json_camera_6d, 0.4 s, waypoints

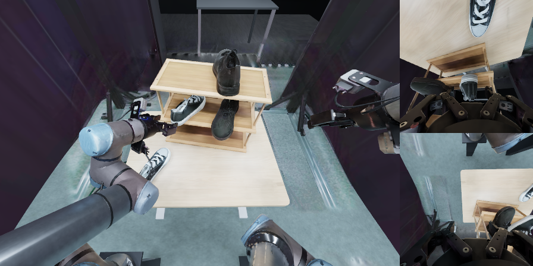R 362 -24 449, -3 16 99, -100 -1 -3, 88. L -134 -50 647, 42 -23 88, -86 -40 30, 83. Camera 746, 1 -61 -79
{"right": {"position": [0.362, -0.024, 0.449], "rotation": [-0.005, 0.987, -0.161, -0.999, -0.010, -0.032], "gripper": 0.088}, "left": {"position": [-0.134, -0.050, 0.647], "rotation": [-0.284, 0.886, 0.368, -0.863, -0.403, 0.304], "gripper": 0.083}}

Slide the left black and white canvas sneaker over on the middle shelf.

{"right": {"position": [0.362, -0.024, 0.449], "rotation": [-0.005, 0.987, -0.161, -0.999, -0.010, -0.032], "gripper": 0.088}, "left": {"position": [-0.101, -0.070, 0.717], "rotation": [-0.283, 0.885, 0.370, -0.863, -0.403, 0.304], "gripper": 0.083}}
